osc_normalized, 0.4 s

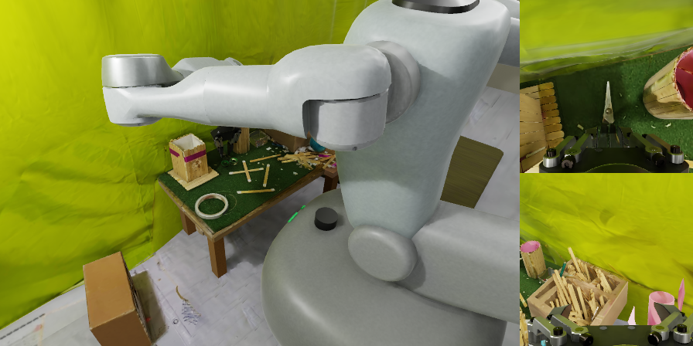R 298 -450 277, 74 32 -59, 41 -91 1, 97. L 495 -8 30, 21 -7 -98, -32 -95 0, 22. Camera -182 595 687, 51 -58 -63, -75 -66 0

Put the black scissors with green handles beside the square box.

[0.000, 0.000, 0.000, 0.000, 0.000, 0.000, -1.00, 0.048, -0.001, -0.048, -0.001, 0.003, -0.034, 0.75]
